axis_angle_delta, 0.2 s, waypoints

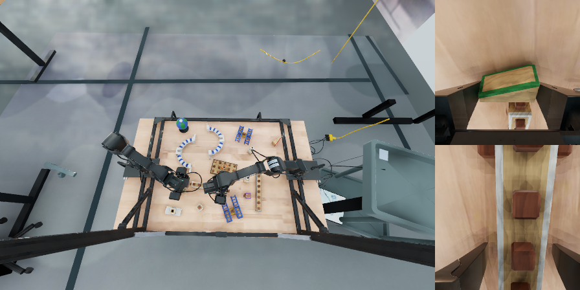R -121 -4 18, -1 0 -100, 99 -16 -1, 55. L -103 231 20, -4 -33 -94, 99 -15 1, 63. Camera -290 22 1046, 41 1 -91, 2 -100 0

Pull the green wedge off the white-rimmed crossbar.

right position: 0.0 0.0 0.9; rotation: 0.37 -0.25 0.90 0.1; gripper: 5.5
left gripper: 5.9
